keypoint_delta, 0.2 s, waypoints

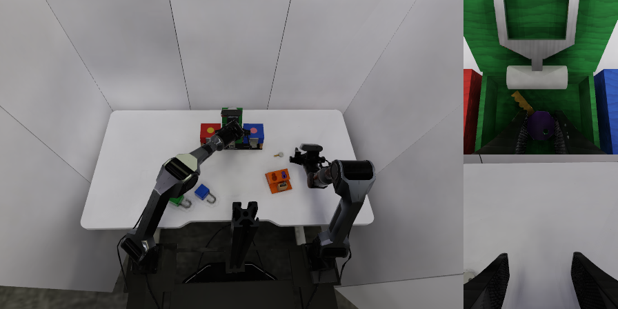R 333 936 568, 0 48 88, 100 0 0, 52. L 21 894 629, 1 83 55, 100 0 -1, 21. Camera 1003, 2 86 50, 100 -2 0

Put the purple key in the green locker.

R500500500495500500504500500 L499499502510499501487499500
